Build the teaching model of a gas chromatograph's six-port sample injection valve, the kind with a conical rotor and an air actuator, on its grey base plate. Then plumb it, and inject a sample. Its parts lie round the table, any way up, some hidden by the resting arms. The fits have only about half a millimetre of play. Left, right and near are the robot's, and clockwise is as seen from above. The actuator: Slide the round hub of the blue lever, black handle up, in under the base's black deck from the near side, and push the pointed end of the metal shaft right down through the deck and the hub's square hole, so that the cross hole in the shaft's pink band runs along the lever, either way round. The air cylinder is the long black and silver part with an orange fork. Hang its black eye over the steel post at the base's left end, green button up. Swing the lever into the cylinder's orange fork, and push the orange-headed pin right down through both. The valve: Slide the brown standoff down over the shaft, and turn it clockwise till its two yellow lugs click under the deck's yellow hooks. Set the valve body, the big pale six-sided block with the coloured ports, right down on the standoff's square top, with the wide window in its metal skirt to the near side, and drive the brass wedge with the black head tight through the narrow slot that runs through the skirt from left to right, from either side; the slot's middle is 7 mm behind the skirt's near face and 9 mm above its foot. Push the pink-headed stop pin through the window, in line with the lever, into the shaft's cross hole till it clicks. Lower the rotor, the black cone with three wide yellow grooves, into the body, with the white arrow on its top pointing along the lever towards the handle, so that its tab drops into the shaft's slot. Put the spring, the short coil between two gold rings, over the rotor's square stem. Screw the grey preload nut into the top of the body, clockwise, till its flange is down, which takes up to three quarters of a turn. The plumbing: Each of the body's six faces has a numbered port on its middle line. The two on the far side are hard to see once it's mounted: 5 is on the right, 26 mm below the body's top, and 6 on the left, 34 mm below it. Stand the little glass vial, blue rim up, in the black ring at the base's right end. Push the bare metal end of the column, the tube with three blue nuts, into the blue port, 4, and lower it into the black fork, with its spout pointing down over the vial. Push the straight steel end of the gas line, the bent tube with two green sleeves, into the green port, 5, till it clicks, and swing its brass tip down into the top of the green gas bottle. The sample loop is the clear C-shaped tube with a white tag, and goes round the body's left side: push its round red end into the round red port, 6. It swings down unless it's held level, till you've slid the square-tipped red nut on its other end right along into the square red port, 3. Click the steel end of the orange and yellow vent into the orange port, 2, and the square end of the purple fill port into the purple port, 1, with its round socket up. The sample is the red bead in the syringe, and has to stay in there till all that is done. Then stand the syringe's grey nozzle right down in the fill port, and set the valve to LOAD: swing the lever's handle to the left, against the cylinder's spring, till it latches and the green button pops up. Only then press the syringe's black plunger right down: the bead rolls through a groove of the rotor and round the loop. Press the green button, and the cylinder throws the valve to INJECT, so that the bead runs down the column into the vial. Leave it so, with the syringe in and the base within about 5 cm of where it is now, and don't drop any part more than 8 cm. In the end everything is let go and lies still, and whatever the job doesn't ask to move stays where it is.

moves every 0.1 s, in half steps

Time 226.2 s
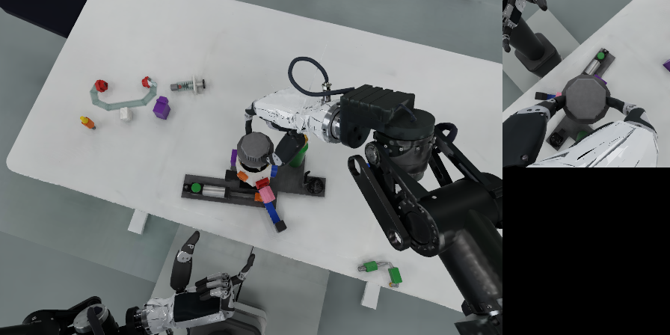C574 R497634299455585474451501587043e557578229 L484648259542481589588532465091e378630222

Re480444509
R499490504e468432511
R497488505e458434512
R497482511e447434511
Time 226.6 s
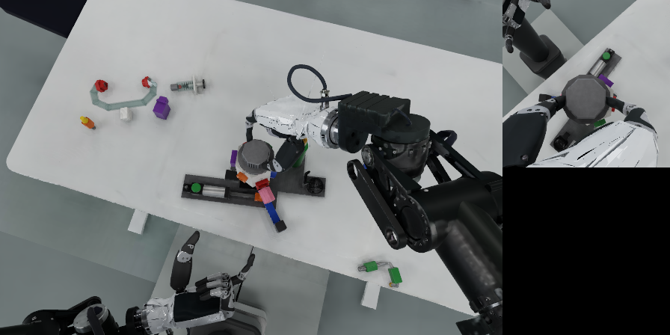C574 R498636298456585471451504587043e552569231 L484648259542481589588532465091e378630222

R497476516507498502490e437436513
R497474516509500501490e426440512
R499476517508502504490e411442513
R505480515507502502490e393444514
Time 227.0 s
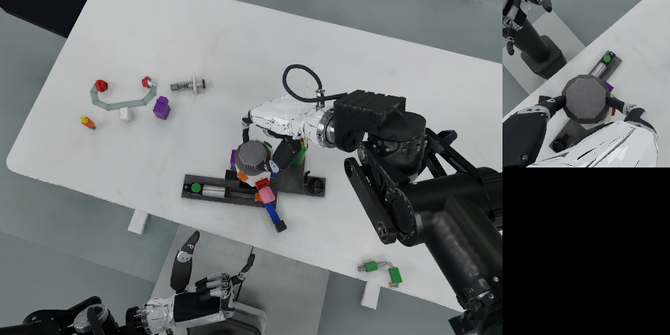C574 R496636297456585470449504586043e546564232 L484648259542481589588532465091e378630222

R508478518509502501490e403450511
R511476522511504501490e411454511
R514476523510504499490e418458508
R517474526512504498490e427462508
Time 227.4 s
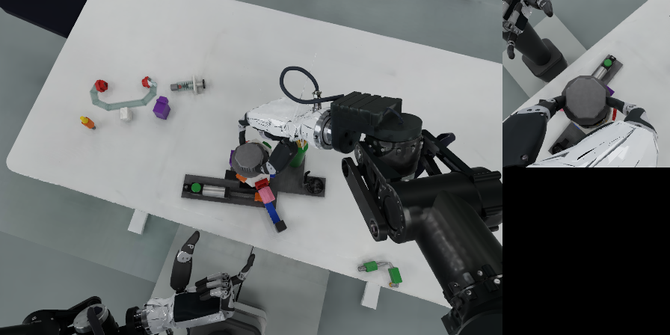C574 R495636296455584469448504586043e543562233 L484648259542481589588532465091e378630222

R520474527512504498490
R521474527512506498490
R520474527512506498490e446470503
R517474526511506501490e446472503
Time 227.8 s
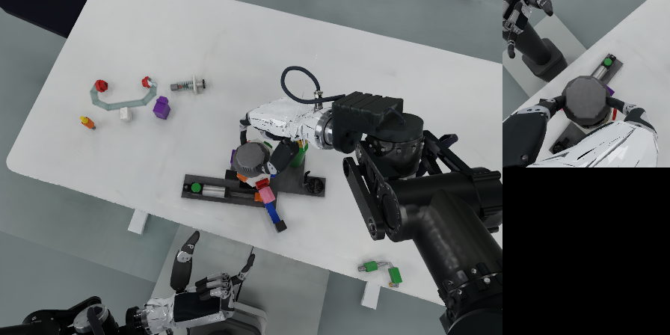C574 R495636296455584469449505586043e540560233 L484648259542481589588532465091e378630222

R515474527512504498490
R518474528512504498490
R520474527512504498490e465478501
R520474527513506500490e466478501
